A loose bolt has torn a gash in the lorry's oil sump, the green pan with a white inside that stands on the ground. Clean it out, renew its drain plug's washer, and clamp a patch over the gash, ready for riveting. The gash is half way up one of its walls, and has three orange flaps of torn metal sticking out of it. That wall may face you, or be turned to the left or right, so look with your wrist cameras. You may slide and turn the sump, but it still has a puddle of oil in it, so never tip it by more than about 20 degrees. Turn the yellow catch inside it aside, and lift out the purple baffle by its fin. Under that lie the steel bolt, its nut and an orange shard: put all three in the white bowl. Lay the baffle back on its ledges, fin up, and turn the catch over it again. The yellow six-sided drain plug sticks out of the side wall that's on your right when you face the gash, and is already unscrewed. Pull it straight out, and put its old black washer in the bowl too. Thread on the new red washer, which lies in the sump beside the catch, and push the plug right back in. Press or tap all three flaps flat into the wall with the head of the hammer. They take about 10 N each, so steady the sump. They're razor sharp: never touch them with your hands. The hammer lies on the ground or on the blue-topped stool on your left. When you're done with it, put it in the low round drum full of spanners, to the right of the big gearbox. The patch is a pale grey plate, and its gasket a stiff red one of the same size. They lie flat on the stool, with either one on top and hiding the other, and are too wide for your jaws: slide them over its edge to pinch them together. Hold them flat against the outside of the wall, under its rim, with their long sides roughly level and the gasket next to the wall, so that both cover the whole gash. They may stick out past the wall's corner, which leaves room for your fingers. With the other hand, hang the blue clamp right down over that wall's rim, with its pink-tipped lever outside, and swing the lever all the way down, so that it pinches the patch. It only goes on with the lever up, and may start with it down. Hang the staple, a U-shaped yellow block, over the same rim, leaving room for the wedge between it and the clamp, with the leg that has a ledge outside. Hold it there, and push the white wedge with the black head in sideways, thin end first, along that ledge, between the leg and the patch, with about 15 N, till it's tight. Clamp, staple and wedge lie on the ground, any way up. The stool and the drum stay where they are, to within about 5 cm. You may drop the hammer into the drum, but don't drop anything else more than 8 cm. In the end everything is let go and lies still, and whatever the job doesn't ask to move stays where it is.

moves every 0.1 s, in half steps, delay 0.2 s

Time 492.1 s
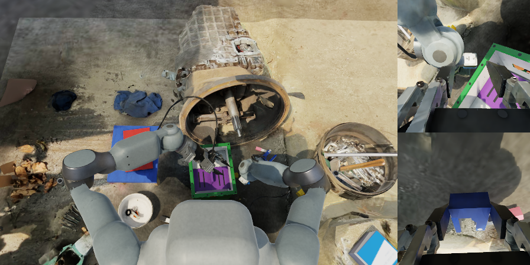C568 R579897370539584539429499571052e589757311 L524827337575561473438549438045e398744313

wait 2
R500488500
R498476499
R497468501e528486492
R496468500e530488488
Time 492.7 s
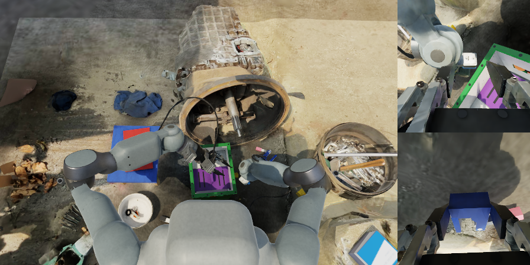C568 R580894370539583539429500571052e592756311 L525828337575561473438548438045e399744313

R494470495
R490470497
R492468503501498503490
R496474500e525490490
